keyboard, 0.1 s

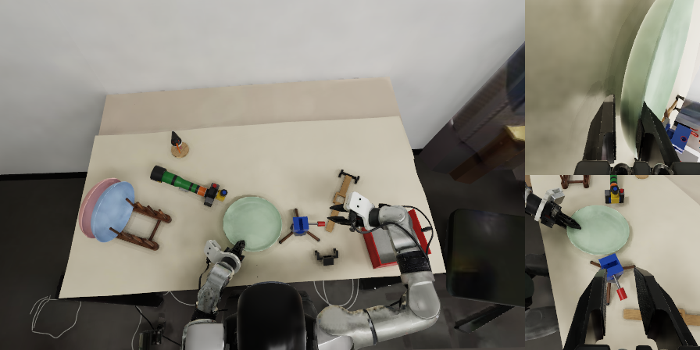R 203 820 271, -76 58 28, 35 1 94, 24. L -52 995 228, 33 67 66, 31 -74 60, 11. Camera 1023, 1 90 43, 100 -1 0

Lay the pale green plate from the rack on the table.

R> x1 L> d1 f2 x11
